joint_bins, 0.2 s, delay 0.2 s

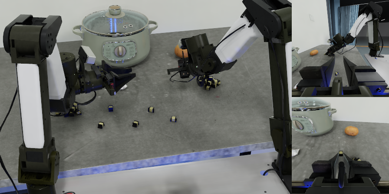R joints 24 106 49 25 17 9, 459 -160 57, 84 6 -54, 8 -100 2, 12. L joints -17 101 27 75 61 2, 289 51 158, 20 -98 0, -98 -20 -1, 26. Camera -756 208 748, 83 -16 -53, -19 -98 0

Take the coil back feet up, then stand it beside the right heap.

128 134 128 135 128 128 0 128 128 128 128 128 128 75
